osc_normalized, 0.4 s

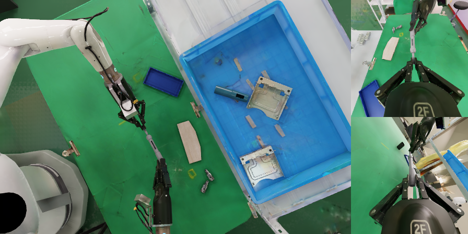R 402 -105 117, 35 90 -25, 57 0 82, 20. L 393 55 128, 6 -77 -64, -100 -7 0, 7. Camera 500 -25 1256, 3 5 -100, 91 -41 0

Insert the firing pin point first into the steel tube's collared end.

[-0.002, -0.005, -0.010, 0.000, 0.000, 0.000, 1.00, 0.008, -0.085, -0.013, -0.041, -0.004, -0.003, 1.00]
